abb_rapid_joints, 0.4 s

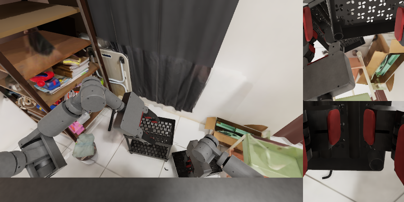R joints 112 -95 45 65 12 -84 -59, 405 -260 100, 1 1 -100, -98 -19 -1, 39. L joints -125 -97 144 -95 -33 90 -142, 527 -13 415, 13 -48 -87, 94 -23 26, 106. Torso joints 159. Base. Camera 135 -1 1093, 68 0 -73, 0 -100 0
T_ROB_R: MoveAbsJ [112.0,-95.1,45.4,64.9,11.7,-83.6,-59.0], vmax, fine, tool0;
T_ROB_R: g_MoveTo 38.8;
T_ROB_L: MoveAbsJ [-125.3,-97.0,144.5,-95.3,-33.1,90.2,-142.1], vmax, fine, tool0;
T_ROB_L: g_MoveTo 106.0;
Set_torso [159.1];
Set_base [0.0,0.0,0.0];

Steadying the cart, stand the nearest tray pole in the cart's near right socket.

T_ROB_R: MoveAbsJ [111.9,-95.1,45.3,64.0,11.7,-82.7,-59.0], vmax, fine, tool0;
T_ROB_R: g_MoveTo 33.2;
Set_base [-0.1,0.0,0.0];
